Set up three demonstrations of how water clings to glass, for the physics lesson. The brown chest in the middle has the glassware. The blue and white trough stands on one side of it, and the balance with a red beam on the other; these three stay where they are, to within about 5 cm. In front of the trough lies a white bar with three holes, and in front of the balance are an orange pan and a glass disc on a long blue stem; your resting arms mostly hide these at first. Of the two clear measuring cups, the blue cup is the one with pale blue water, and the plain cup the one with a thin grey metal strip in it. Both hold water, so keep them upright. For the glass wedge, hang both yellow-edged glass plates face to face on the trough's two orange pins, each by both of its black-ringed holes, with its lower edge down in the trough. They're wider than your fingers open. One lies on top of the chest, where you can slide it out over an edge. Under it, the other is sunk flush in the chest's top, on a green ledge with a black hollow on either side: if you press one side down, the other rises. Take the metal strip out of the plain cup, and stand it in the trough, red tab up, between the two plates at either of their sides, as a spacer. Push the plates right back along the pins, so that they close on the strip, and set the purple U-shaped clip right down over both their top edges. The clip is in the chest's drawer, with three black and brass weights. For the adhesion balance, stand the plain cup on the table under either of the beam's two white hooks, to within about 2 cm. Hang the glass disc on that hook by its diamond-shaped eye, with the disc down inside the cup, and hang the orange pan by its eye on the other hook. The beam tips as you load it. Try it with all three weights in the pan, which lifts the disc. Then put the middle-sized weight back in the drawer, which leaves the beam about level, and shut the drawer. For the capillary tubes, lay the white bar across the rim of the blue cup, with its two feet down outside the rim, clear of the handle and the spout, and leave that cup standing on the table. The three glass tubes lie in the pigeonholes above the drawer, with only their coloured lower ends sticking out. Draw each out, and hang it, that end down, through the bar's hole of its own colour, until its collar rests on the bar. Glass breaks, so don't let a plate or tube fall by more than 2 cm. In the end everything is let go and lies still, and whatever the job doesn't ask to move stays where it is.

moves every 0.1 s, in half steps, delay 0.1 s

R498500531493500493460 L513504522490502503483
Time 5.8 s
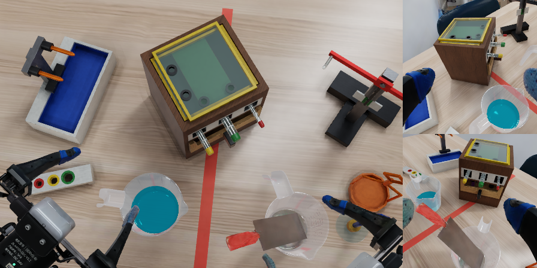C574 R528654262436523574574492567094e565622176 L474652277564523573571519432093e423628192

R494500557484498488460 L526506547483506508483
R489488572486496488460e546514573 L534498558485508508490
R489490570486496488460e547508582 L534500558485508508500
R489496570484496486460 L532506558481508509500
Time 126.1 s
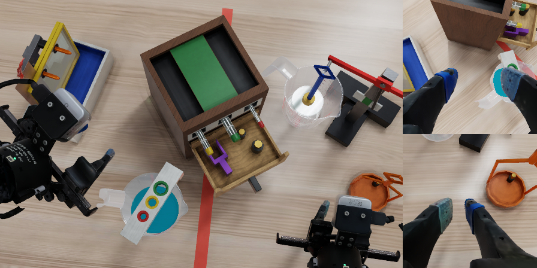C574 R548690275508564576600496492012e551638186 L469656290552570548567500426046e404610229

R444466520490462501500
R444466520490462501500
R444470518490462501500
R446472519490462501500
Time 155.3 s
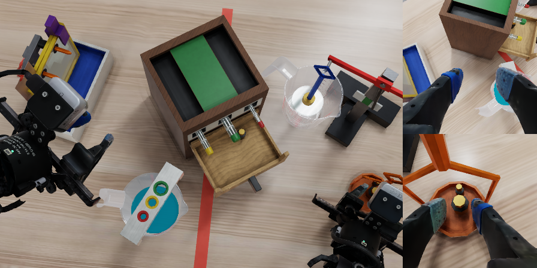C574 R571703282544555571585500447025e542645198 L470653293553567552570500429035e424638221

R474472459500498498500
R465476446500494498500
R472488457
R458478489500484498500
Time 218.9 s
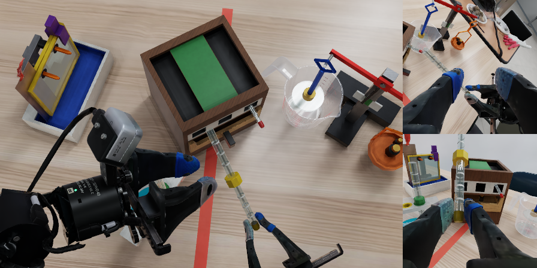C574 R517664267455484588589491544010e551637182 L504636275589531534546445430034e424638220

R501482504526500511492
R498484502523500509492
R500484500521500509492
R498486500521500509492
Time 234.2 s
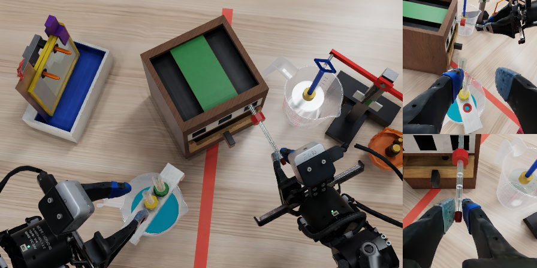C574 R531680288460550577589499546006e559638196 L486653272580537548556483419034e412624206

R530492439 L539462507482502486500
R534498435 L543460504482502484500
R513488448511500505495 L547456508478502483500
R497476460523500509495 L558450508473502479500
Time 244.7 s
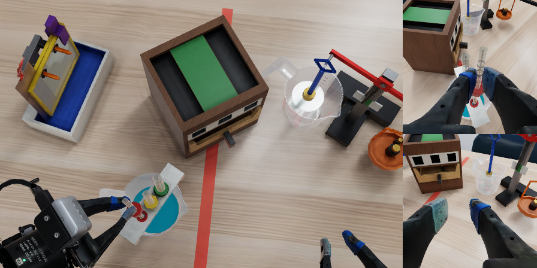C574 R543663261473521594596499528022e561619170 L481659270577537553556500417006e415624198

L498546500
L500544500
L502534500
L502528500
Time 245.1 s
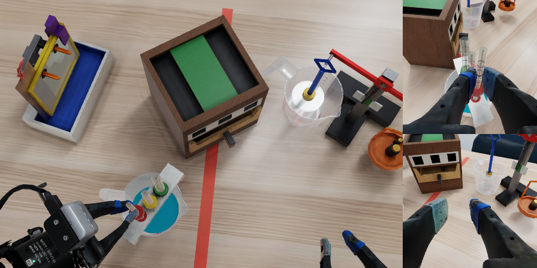C574 R543663261473521594596499528022e561619170 L481667270576537553557500418006e416626199

L502524500
L502522500
L502516500e497504510
L502514500e497502510
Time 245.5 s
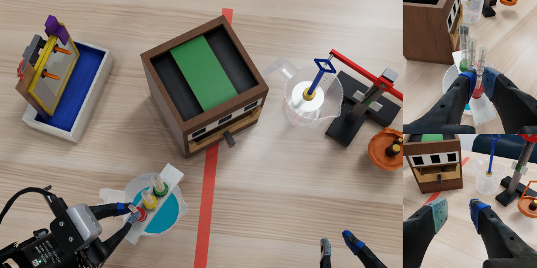C574 R543663261473521594596499528022e561619170 L481671270576537553557500418006e417628200

L500516500
L500516500
L500512500
L502508502
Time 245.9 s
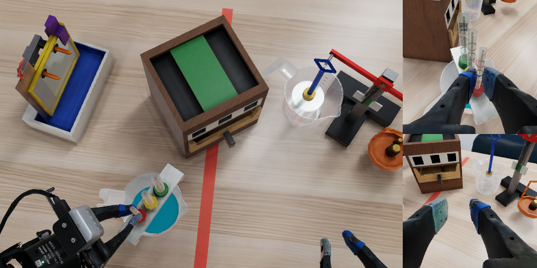C574 R543663261473521594596499528022e561619170 L481673270577537553557500418006e417628201

L502504502
hold
hold
hold
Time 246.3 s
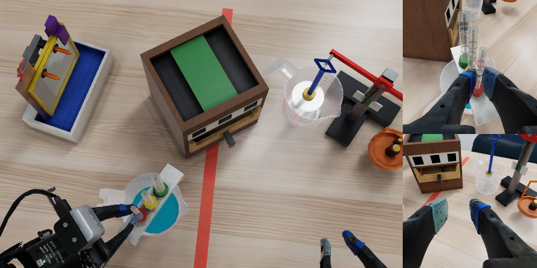C574 R543663261473521594596499528022e561619170 L481674270577537553557500418007e417629201

L500500500500500500514
L500500500500500500510
L500500500500500500507
hold
hold
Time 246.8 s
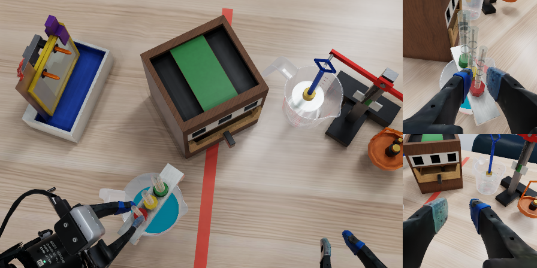C574 R543663261473521594596499528022e561619170 L481674270577537553557500418015e417627201

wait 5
L487484490
L471470480
L445458483498488502500
L430452491499474504500
L423450496499468504500
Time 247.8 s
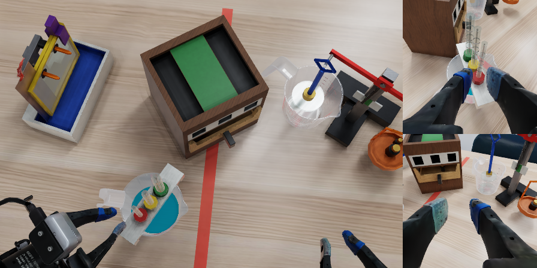C574 R543663261473521594596499528022e561619170 L471667267571538559564499423015e413619196

L421450498497466504500
L452470500499478504500
L484490500500492502500
hold
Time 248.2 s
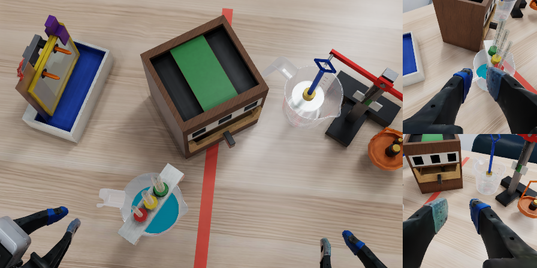C574 R543663261473521594596499528022e561619170 L462660267561540569575500434015e412610190

hold
hold
hold
hold
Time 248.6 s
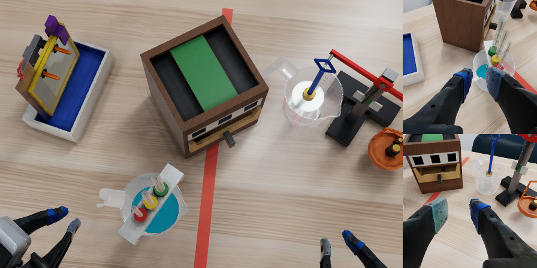C574 R543663261473521594596499528022e561619170 L462660267561540569575500434015e412610190

hold
hold
hold
hold
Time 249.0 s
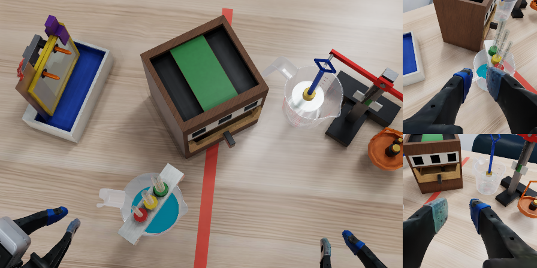C574 R543663261473521594596499528022e561619170 L462660267561540569575500434015e412610190

hold
hold
hold
hold
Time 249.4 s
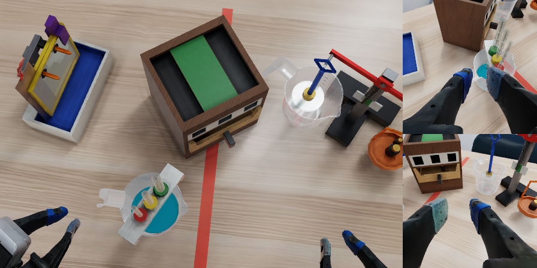C574 R543663261473521594596499528022e561619170 L462660267561540569575500434015e412610190

done
